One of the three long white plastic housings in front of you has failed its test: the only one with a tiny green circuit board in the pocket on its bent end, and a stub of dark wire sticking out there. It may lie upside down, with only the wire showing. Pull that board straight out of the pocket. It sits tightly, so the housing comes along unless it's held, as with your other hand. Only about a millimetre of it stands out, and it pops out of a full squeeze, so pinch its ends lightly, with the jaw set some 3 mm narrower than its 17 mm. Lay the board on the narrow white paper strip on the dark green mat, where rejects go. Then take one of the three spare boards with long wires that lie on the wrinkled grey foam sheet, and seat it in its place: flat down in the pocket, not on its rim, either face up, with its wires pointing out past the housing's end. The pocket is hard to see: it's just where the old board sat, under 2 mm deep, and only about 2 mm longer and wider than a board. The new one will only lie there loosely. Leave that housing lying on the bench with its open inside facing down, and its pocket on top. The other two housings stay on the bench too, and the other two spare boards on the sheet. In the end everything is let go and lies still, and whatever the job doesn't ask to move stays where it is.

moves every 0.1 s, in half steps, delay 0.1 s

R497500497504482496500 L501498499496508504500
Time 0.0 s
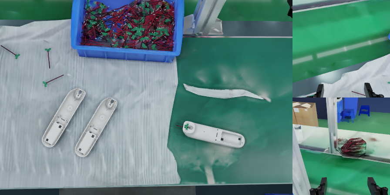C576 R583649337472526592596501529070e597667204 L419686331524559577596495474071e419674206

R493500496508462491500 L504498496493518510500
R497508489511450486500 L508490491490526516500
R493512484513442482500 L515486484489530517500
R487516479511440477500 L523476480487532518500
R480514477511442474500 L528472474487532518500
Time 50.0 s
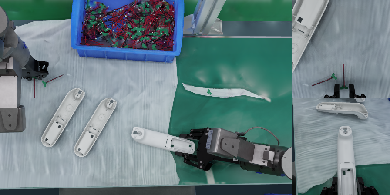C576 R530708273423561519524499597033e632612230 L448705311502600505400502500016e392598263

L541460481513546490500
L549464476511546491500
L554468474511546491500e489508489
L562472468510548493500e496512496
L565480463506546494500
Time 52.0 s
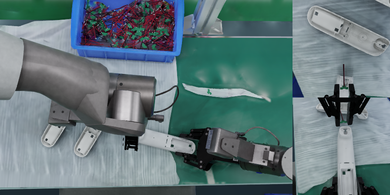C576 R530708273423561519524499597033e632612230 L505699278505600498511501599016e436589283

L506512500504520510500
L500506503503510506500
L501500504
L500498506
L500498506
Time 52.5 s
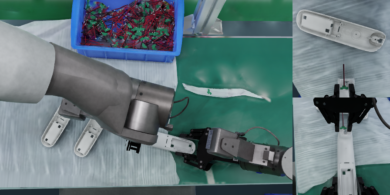C576 R530708273423561519524499597033e632612230 L506702278500600500523500597016e444587283

L500498503
L500498503
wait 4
L500502503
L501504504499500499500
L500506503
L499506501
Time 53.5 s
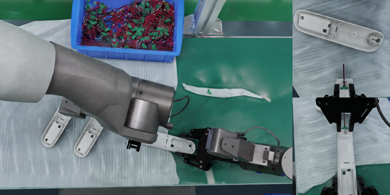C576 R530708273423561519524499597033e632612230 L506702279500600500523500597016e444587283

L499504501
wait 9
L499500499
L497500500
hold
hold
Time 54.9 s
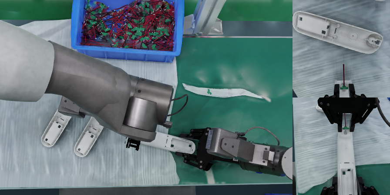C576 R530708273423561519524499597033e632612230 L506702279500600500523500597016e444587283

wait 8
L500500500500500500506
L500500500500500500506
L500500500500500500505
hold
hold
hold
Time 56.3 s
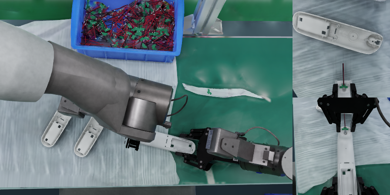C576 R530708273423561519524499597033e632612230 L506702279500600500523500597021e444586283

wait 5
L500494500
L500488500
R500500500500500500516 L501476501
R500500500500500500516 L501466504
R508492497500500500512 L501458504
R516486496 L501458504
R516488501 L501470504
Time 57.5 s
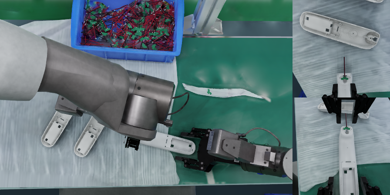C576 R531707272423561519523500597047e632612228 L506696278500600500523501597021e443583282

R514486503 L501482504e504474490
R516482501 L501486501e508476491
R517482503 L499488504
R513484504 L500492503
R511486503 L501492501
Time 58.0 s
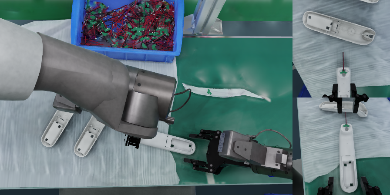C576 R535705271423561519524500597047e633610222 L506692279500600500523500597021e443578280

R511486503 L501492501
R511486503 L501492501
R510488504 L501492501
R504490504 L501494501
R501494504 L501496501
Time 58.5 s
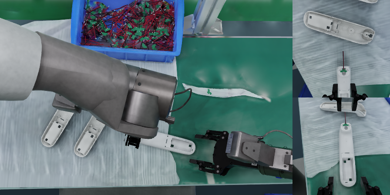C576 R538702271423561519524500597047e633608218 L506691279500600500523500597021e443577280

R499496504
R500496506
R500496506
R499496504
hold
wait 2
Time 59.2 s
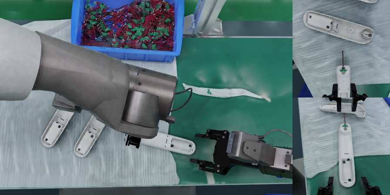C576 R538702271423561519524500597047e633608217 L506690279500600500523500597021e443577280

hold
hold
hold
hold
hold
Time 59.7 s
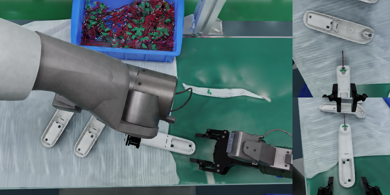C576 R538702271423561519524500597047e633608217 L506690279500600500523500597021e443577280

hold
hold
hold
hold
hold
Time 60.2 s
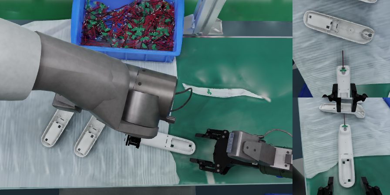C576 R538702271423561519524499597047e633608217 L506690279500600500523500597021e443577280

done
